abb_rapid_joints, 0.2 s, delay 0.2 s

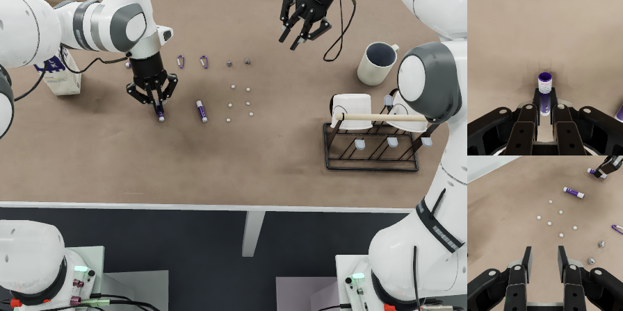R joints -2 33 14 -80 30 82 -131, 540 -160 147, -57 49 -66, 66 75 -1, 33. L joints -3 14 -24 -122 -11 116 -35, 418 170 20, -40 -12 -91, 29 -96 0, 12. Camera -146 -27 998, 40 0 -91, 2 -100 1
T_ROB_R: MoveAbsJ [-2.4,33.5,13.6,-80.3,30.3,81.9,-130.6], vmax, fine, tool0;
T_ROB_R: g_MoveTo 32.9;
T_ROB_L: MoveAbsJ [-3.3,13.9,-23.7,-122.0,-11.0,115.7,-34.8], vmax, fine, tool0;
T_ROB_L: g_MoveTo 12.2;

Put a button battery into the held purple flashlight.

T_ROB_R: g_MoveTo 32.4;
T_ROB_L: MoveAbsJ [-1.3,7.1,-24.2,-125.2,-19.4,116.2,-17.3], vmax, fine, tool0;
T_ROB_L: g_MoveTo 0.0;
